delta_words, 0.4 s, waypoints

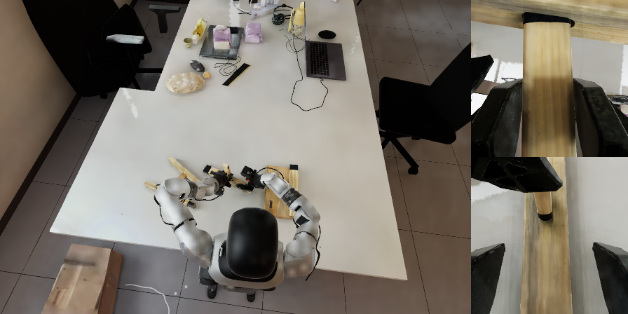R 49 1009 493, -67 67 33, 46 1 89, 52. L -1 997 517, 45 62 65, -88 17 44, 26. Camera 1057, 2 86 52, 100 -3 0

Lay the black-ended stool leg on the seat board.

R left 2 down 23 away 1 tipaway 0 open 1 L left 8 down 9 near 3 tipnear 1 ccw 1 tipleft 2 close 26
